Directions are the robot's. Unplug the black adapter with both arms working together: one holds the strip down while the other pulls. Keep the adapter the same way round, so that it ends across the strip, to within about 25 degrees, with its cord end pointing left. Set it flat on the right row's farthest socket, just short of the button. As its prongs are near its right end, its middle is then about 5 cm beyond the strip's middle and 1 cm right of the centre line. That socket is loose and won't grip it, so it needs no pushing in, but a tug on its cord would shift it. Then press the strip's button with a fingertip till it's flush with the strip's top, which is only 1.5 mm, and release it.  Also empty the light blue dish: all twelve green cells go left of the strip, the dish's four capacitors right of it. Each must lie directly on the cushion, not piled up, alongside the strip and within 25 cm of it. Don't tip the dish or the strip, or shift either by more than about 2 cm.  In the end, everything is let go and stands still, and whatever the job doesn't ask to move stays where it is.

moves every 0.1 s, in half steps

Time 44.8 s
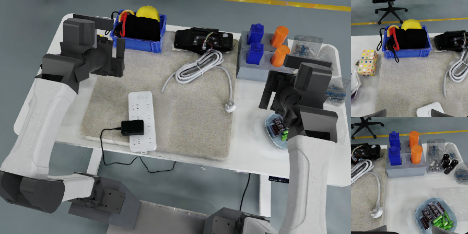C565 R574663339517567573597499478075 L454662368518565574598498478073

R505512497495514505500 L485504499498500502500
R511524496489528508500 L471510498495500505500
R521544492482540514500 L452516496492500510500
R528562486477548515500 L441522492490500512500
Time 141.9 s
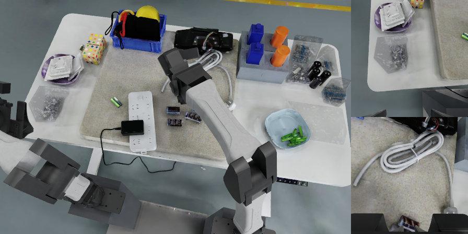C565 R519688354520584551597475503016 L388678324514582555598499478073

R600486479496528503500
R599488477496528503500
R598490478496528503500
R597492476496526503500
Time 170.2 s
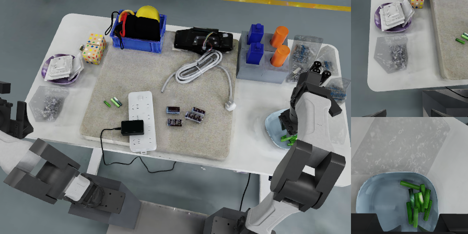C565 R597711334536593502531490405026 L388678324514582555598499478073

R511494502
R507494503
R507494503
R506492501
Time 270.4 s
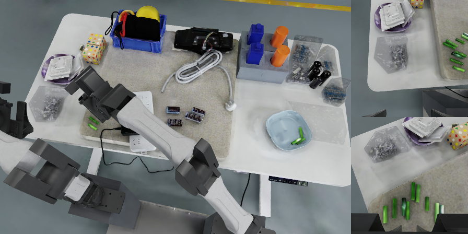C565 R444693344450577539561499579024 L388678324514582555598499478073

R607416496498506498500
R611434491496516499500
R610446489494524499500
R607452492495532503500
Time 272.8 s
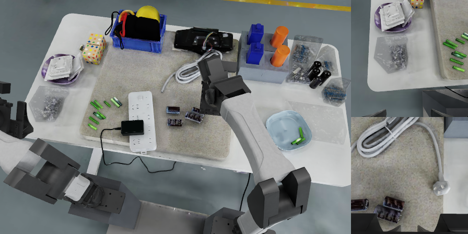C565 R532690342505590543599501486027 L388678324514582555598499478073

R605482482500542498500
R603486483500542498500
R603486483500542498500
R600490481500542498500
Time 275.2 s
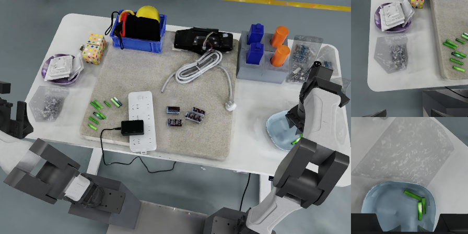C565 R603707334535594503546486413027 L388678324514582555598499478073

R528506488
R528500488505502497500
R527498492505502497500
R527496492505502497500
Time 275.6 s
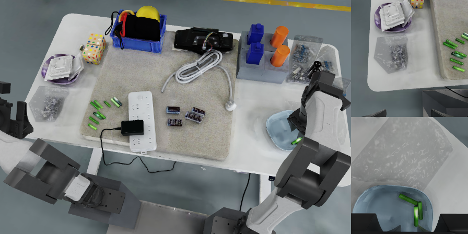C565 R605710333535594503546485413027 L388678324514582555598499478073

R525498491505502497500
R521498492
R515496493
R513490495
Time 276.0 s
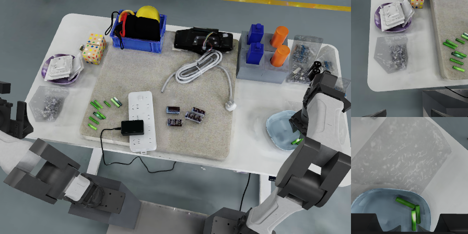C565 R607711332536593503546485413027 L388678324514582555598499478073

R511490496
R509490494
R509490494
R509488494
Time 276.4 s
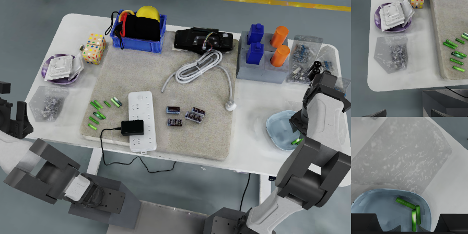C565 R607711332536593503546485413027 L388678324514582555598499478073

R509488496
R509488494
R509488494
R509488494
R509488494
R509488494
R509488496
R506486499
R502486502
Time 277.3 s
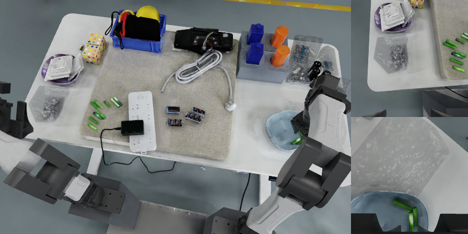C565 R608712331536593503545485412027 L388678324514582555598499478073

R500486502
R500486502
R498486502
R498486502
R498486502
R498486502
R498486502
R500486502
R500488502
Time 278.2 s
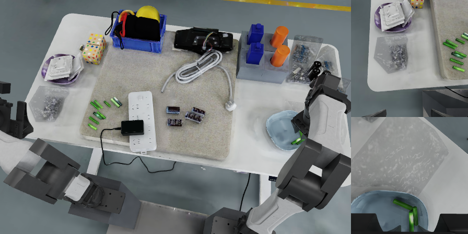C565 R608710331536593504545486412027 L388678324514582555598499478073

R500494502
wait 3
R504502497
R507504493498502502500
R508506488498504502500
R508510488496504503500
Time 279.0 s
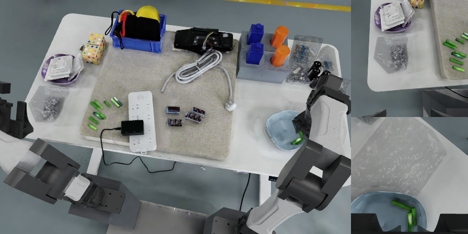C565 R609710331536593504544487411027 L388678324514582555598499478073

R502516491495502503500
R499520494495500503500
R497526495493500504500
R497530495491500504500
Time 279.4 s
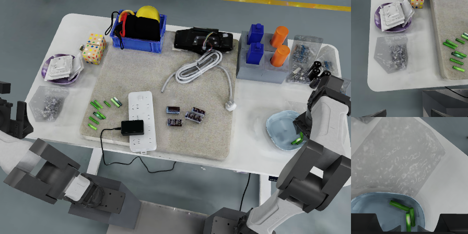C565 R609711330536593504544487411027 L388678324514582555598499478073

R497532496491500506500
R497536495489500506500
R497540495487500507500
R497538495489500506500
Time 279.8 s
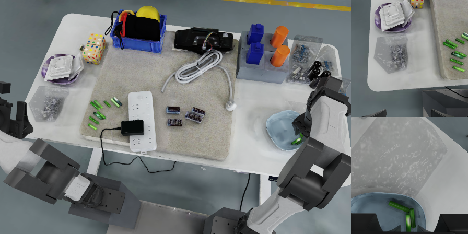C565 R609713330534594502544485411027 L388678324514582555598499478073

R497538495489500506500
R497536495489500506500
R497538495489500506500
R497540495487500507500
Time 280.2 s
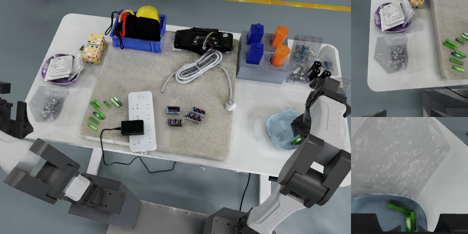C565 R609715330533594499544484412027 L388678324514582555598499478073

R497538495487500507500
R497536495489500506500
R497534495489500506500
R497534495489500506500
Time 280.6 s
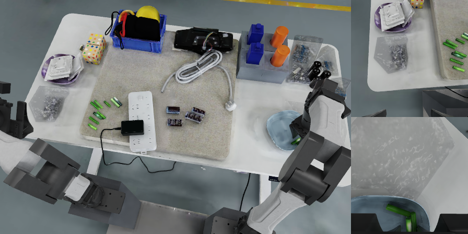C565 R608718329532595497545482412027 L388678324514582555598499478073

R496536493489500506500
R500500500500500500500
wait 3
R497506505
R496512509
R495512507500500500474
R497512507500500500474
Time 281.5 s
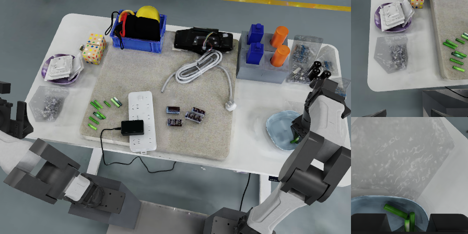C565 R609718330532595498545483412014 L388678324514582555598499478073

R499512504498502500486
R498510502498502500488
R496510501498500500488
R496510501498500500488
R498498502502502500490
R499484504507502496490
R499464506513500493490
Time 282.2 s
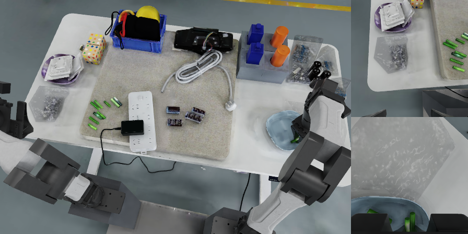C565 R609717330533595499544484412013 L388678324514582555598499478073

R498446509516500490490
R489434506517500492490
R478434503516498497490
R458442496511496502490
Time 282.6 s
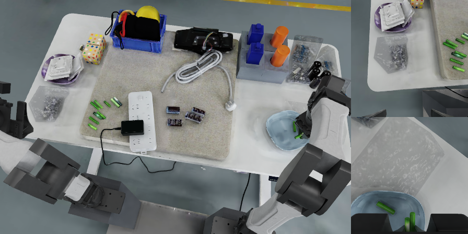C565 R609709330537593507544489411013 L388678324514582555598499478073

R445448489507494507490
R435452483504492509490
R432454479504492509490
R436458477502494512490
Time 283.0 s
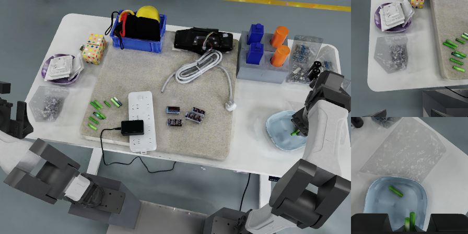C565 R600698330535592516549496413013 L388678324514582555598499478073

R438462476502494512490
R455478481500498510490
R470492486497500507490
R482502491495500505490
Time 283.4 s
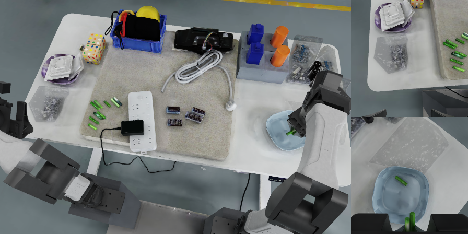C565 R595693328532593519551500414013 L388678324514582555598499478073

R488506492495500505490
R489506494495500503490
R491506496
R491506496
R491506496
R491506496
R491506496
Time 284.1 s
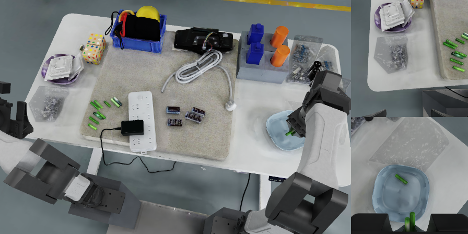C565 R594694328531593518551500414013 L388678324514582555598499478073

R493506495
R497504496
R500504498
R502504498
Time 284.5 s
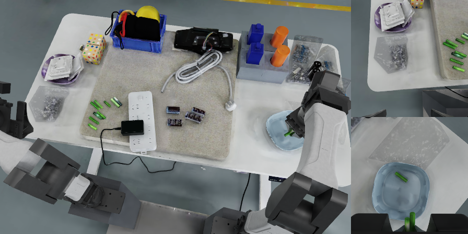C565 R594694327531594517551499414013 L388678324514582555598499478073

R502504500
R502504500
R502504500
R502504500
R502504500
R502504500
R502504500
R502504500
R502504500
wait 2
R478500513500490500490
R456498525502480500490
R434494536504470499490
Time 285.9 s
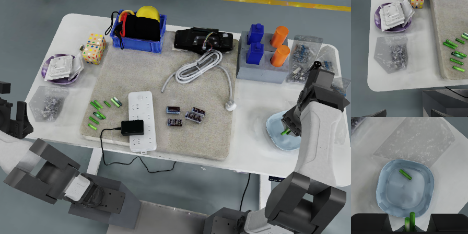C565 R589694329530594519556499417013 L388678324514582555598499478073

R425490542506466499490
R425488544508466500490
R428484548510464500490
R427482552510464500490
